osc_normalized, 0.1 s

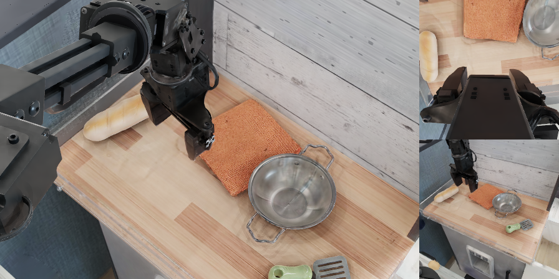R 284 104 105, 2 -3 -100, -10 -99 3, 56. Camera 30 -173 624, 42 39 -82, 68 -74 0

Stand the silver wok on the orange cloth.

[0.027, -0.066, -0.013, 0.082, 0.010, 0.024, -0.49]
